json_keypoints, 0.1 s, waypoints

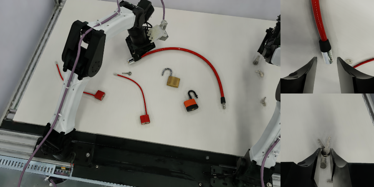R 544 -410 76, 81 -24 -54, -28 -96 1, 16. L 441 122 46, 15 -20 -97, -88 -48 -4, 38. Camera -197 6 867, 48 7 -87, 16 -99 1
{"right": {"points": [446.9, -381.1, 141.0, 548.8, -392.9, 76.1, 538.7, -427.3, 76.5]}, "left": {"points": [422.4, 146.2, 162.0, 415.0, 108.4, 44.8, 466.0, 136.0, 47.0]}}

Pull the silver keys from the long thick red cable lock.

{"right": {"points": [454.9, -402.9, 114.4, 560.8, -409.8, 57.6, 557.8, -429.6, 57.8]}, "left": {"points": [415.9, 143.9, 186.5, 399.1, 104.9, 70.4, 451.9, 131.2, 68.9]}}
